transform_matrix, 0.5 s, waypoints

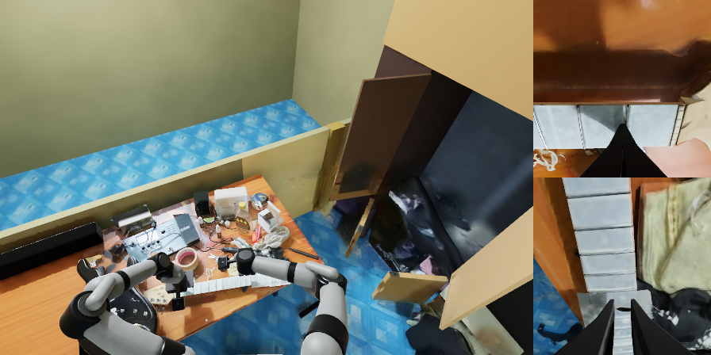R 418 23 76, -3 1 -100, 100 7 -3, 13. L 367 277 47, 1 0 -100, -14 99 0, 0. Camera -72 -32 1179, 68 -3 -73, -3 -100 1
right matrix: -0.075 0.997 -0.026 0.418 0.997 0.075 0.005 0.023 0.007 -0.026 -1.000 0.076; gripper: 0.013
left matrix: -0.990 -0.140 0.012 0.367 -0.140 0.990 0.003 0.277 -0.013 0.001 -1.000 0.047; gripper: 0.000

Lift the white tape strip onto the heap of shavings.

right matrix: -0.053 0.998 -0.045 0.417 0.999 0.053 0.004 0.022 0.007 -0.045 -0.999 0.077; gripper: 0.008
left matrix: -0.991 -0.136 0.016 0.366 -0.136 0.991 0.004 0.277 -0.016 0.002 -1.000 0.045
